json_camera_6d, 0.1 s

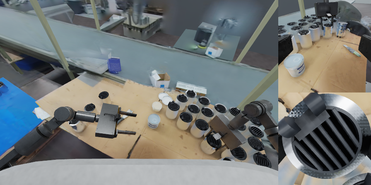R 436 296 786, -16 70 69, -36 -69 62, 82. L -28 161 680, 97 19 18, -2 74 -67, 94. Base. Head 0 48. Camera 875, 0 -66 -75
{"right": {"position": [0.436, 0.296, 0.786], "rotation": [-0.917, 0.152, -0.368, -0.364, -0.695, 0.620], "gripper": 0.082}, "left": {"position": [-0.028, 0.161, 0.680], "rotation": [0.256, -0.643, -0.722, -0.021, 0.743, -0.669], "gripper": 0.094}, "base": [0.000, 0.000, 0.000], "head": [0.000, 0.839]}

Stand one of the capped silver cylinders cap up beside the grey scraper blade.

{"right": {"position": [0.437, 0.295, 0.783], "rotation": [-0.918, 0.151, -0.366, -0.363, -0.692, 0.625], "gripper": 0.070}, "left": {"position": [-0.028, 0.161, 0.679], "rotation": [0.256, -0.643, -0.722, -0.021, 0.743, -0.669], "gripper": 0.094}, "base": [0.000, 0.000, 0.000], "head": [0.000, 0.837]}
